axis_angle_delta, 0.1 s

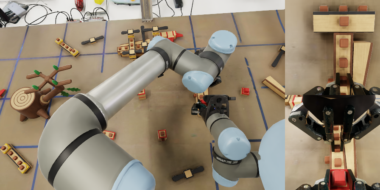R 468 -231 53, 71 0 -71, -1 -100 -1, 31. L 536 -231 47, -1 -1 -100, 0 -100 1, 14. Camera 181 -18 786, 41 5 -91, -2 -100 -7

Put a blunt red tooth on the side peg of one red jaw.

right position: 0.0 0.0 0.9; rotation: -0.36 -0.09 0.93 0.4; gripper: 0.0
left position: 0.1 0.0 0.0; rotation: 0.03 -0.96 0.29 0.1; gripper: 0.0
